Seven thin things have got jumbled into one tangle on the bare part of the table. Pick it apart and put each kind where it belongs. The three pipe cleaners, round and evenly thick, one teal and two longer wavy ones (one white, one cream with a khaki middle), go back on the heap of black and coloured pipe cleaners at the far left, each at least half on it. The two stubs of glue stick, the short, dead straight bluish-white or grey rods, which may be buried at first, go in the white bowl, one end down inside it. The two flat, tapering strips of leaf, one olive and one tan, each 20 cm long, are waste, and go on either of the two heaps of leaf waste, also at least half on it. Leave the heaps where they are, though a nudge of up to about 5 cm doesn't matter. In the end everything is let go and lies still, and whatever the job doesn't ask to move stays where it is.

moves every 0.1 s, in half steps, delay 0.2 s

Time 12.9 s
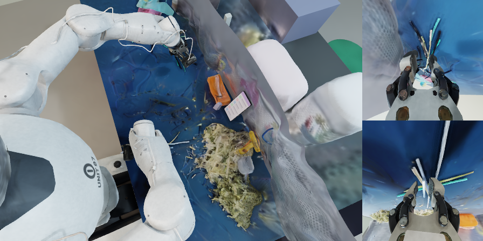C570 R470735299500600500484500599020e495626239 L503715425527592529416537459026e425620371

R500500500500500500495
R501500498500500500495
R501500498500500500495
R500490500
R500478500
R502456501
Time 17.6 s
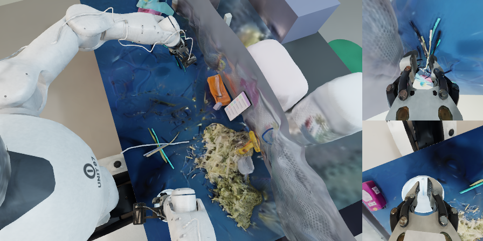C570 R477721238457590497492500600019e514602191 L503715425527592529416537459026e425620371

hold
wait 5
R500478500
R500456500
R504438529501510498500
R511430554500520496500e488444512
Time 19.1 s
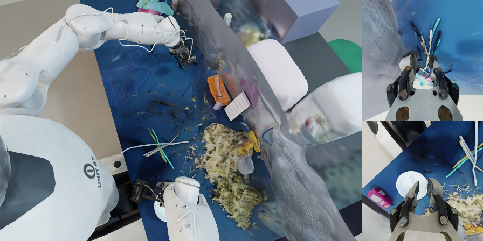C570 R481709254464593510528500596020e512592195 L503715425527592529416537459026e425620371

R514514571494562490500
R513514571493562492500e502538537
R511514570490562493500e501546538
R509514573490564497500
R506514574490562497500
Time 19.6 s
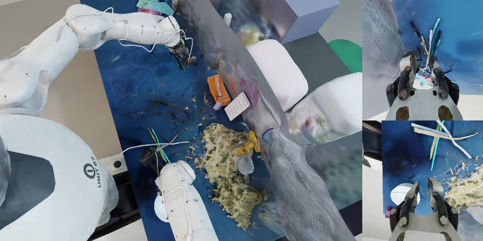C570 R487712273484597520578500562020e512597205 L503715425527592529416537459026e425620371

R511514574490562497500
R508514575489562499500
R511516574488564501500e480564555
R508516575490564502500e476568555
R506520574491564505500
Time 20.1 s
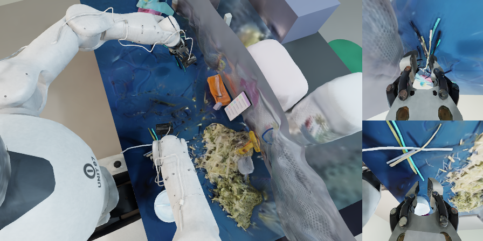C570 R491715291498599516600501507020e509608220 L503715425527592529416537459026e425620371

R507522572490564506500
R511536579490560506500
R511548583493556505500
R504562555496534505500e424578556
R499572526498512504500e435572533
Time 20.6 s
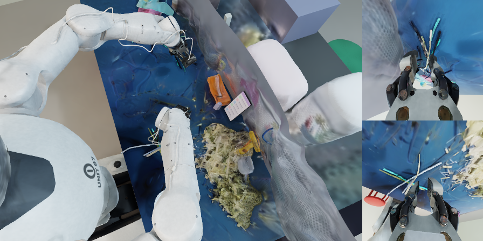C570 R495721311502600507587502451020e498623236 L503715425527592529416537459026e425620371

R491564505
R490546497
R497530496
R497524496
R498514499
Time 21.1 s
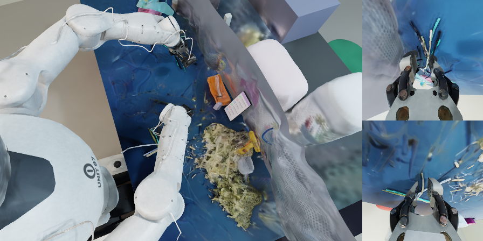C570 R495734317501600506582503442020e485636244 L503715425527592529416537459026e425620371

R496506498
hold
hold
hold
hold
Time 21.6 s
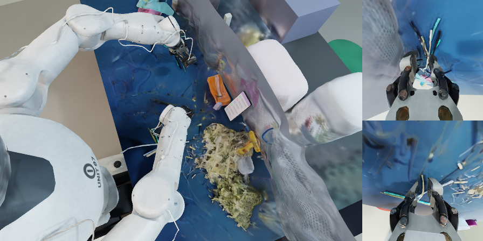C570 R495737317501600506582503442020e483638245 L503715425527592529416537459026e425620371

R500502500500500500480
R500502500500500500480
R500502500500500500491
hold
hold
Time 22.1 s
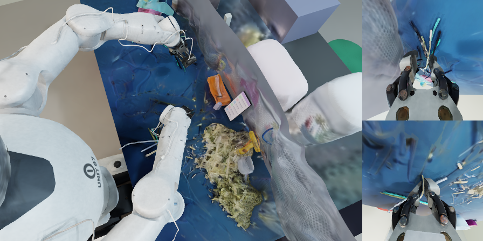C570 R495737317501600505582503442003e483638245 L503715425527592529416537459026e425620371

hold
R500488500
R500478500
R502454501505500498498
R502438501510500498498
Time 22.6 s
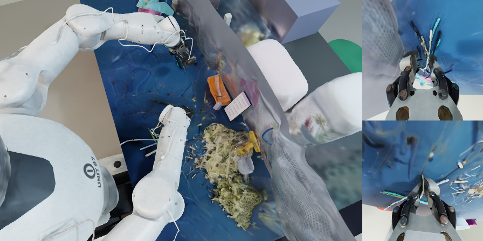C570 R494736317501600505582502443003e485637244 L503715425527592529416537459026e425620371

R504440502512498499498
R502450501512500499498e542490458
R500472500507500499498e525502472
R496490500
R496500498
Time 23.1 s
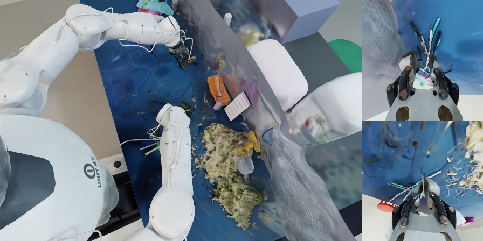C570 R495724317503599513582505443003e495632237 L503715425527592529416537459026e425620371

hold
hold
R504494497497490501498
R509488495495478502498
R527478495492460498498
R536472495488446497498
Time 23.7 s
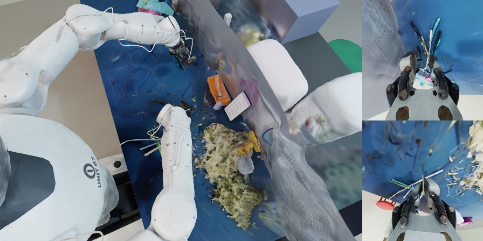C570 R494723316500599513585506448003e496631236 L503715425527592529416537459026e425620371

R545472495487442494498
R549474495487440494498e478492527
R550478493486440491498e474500525
R543484494487442494498
R542488496490440493498
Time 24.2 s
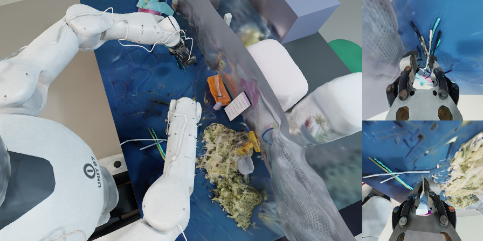C570 R504717314500600501600500498003e492626242 L503715425527592529416537459026e425620371

R548492492490440488498
R550492493491440487498
R549492495493440488498
R550492493494440486498
R551494491496438485498
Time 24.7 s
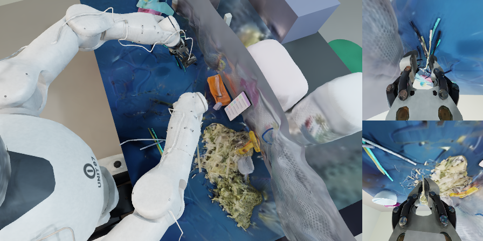C570 R515715312509599494584496554003e488625246 L503715425527592529416537459026e425620371

R552496490496436485498e535484473
R553496488496438485498e535484468
R541500493501440489498
R545500491500438487498
R549504486503438486498
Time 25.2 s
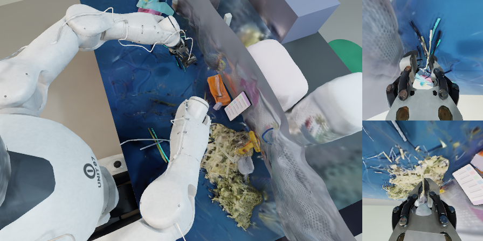C570 R528714311524597501539489592003e494621241 L503715425527592529416537459026e425620371

R548508488504438487498
R553520483503440488498
R555530482503444488498
R540544482502470492498
R524554487499494497498
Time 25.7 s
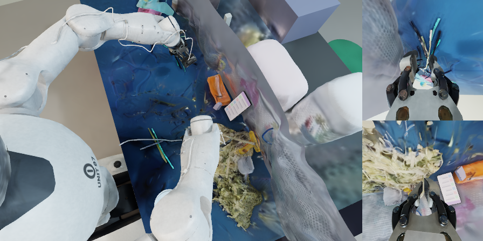C570 R540717310529593522480483597003e501615234 L503715425527592529416537459026e425620371

R504546495
R498532499
R499514502500498500524
R499504502500498500524
R499500502500500500517e503508495
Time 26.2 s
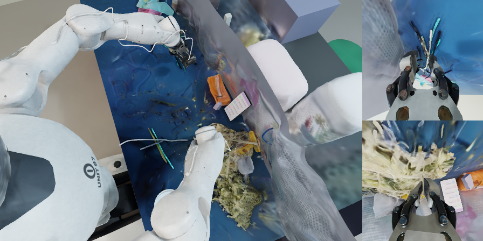C570 R545727308529592525472483595006e500621234 L503715425527592529416537459026e425620371

Re503508495
hold
hold
hold
hold
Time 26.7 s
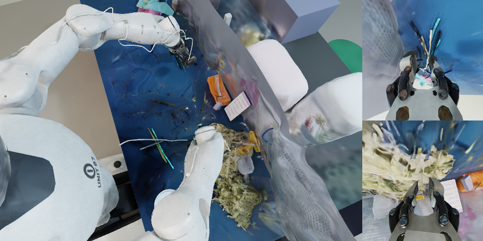C570 R544727308529593525472483595025e501622233 L503715425527592529416537459026e425620371

hold
hold
hold
hold
R499480497 L496502480499496502500
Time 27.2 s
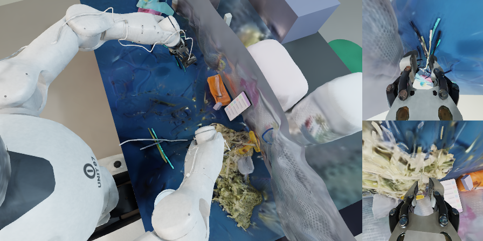C570 R545727308529592525472483595025e501621233 L503715425527592529416537459026e424620371

R495458496 L493502459498490504500
R498416495500506500500 L489504417493482505500
R498386490499514502500 L483506389490474506500
R499404462497534505500 L482508371488474506500
R494438430496550509500 L481508369488472506500
R486472415496554513500 L482506367486472506500
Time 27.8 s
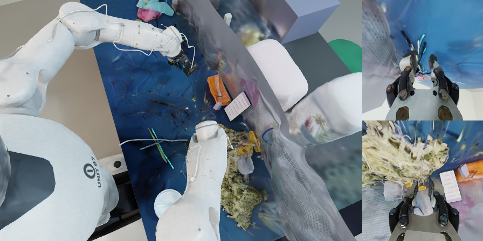C570 R544711304529594520483485597025e505610228 L500716408518594528424531443026e420620373

R484482414497556514500 L481506369486472506500
R485492411499558515500e516474452 L483506370487472505500
R484498410501558516500e510464456 L482506367488472503500
R495494404499556511500 L482506367488472503500e507530490
R493496403501558512500 L480506366485472504500e511532487
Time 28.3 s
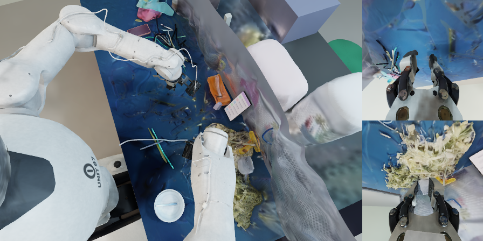C570 R539705282521598503537489592025e511604213 L494718375506598521443520420026e420623372

R491498404503558512500 L479508365484470501500
R491498404505558513500 L479506370487470500500
R491498404506558512500 L480508368484470501500
R489498404508558511500 L480508368485470499500
R488498405508558511500 L478520371487474498500
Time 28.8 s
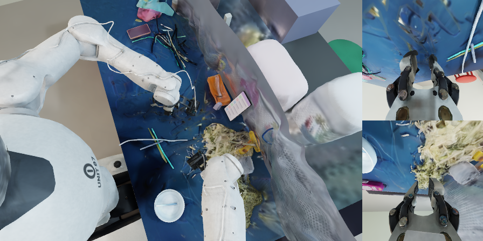C570 R536705258509600498581493559025e513599196 L489720342500600509469509405026e423630369

R488498405509560509500 L478532371489480499500
R488498410512558508500e477518382 L483550412493488501500e526534470
R486498409512556508500e467524380 L489564450e517528475
R486500433510542507500 L493560488
R489498455507528503500 L494546495
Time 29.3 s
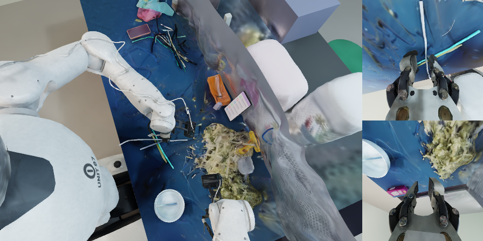C570 R534705234502600505600498508025e511599171 L485728314501600500487500401026e428639362

R494498479503514499500 L497532501
R496498494 L497524501
L498516499
L498512499
L498508499
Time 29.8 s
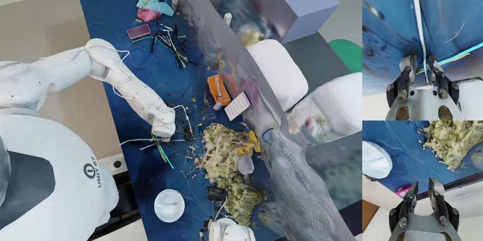C570 R532705226501600509599499490025e506602159 L484737313500600501488501401026e429643359

L497504501
hold
hold
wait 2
L498502499500500500474
L500502500500500500474
